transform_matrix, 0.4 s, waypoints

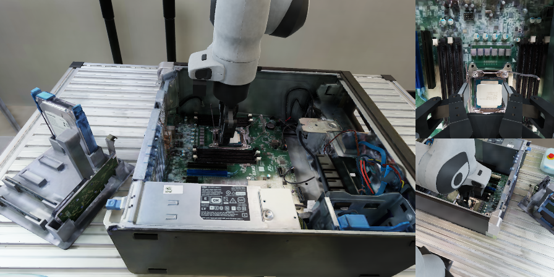R 315 79 56, -2 -1 -100, -94 -33 2, 48. Camera 753 162 459, -69 -19 -70, -32 95 5
matrix: 0.332 -0.943 -0.017 0.315 -0.943 -0.332 -0.010 0.079 0.004 0.020 -1.000 0.056; gripper: 0.048

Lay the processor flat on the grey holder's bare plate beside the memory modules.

matrix: 0.321 -0.947 0.000 0.303 -0.947 -0.321 0.004 0.090 -0.004 -0.002 -1.000 0.054
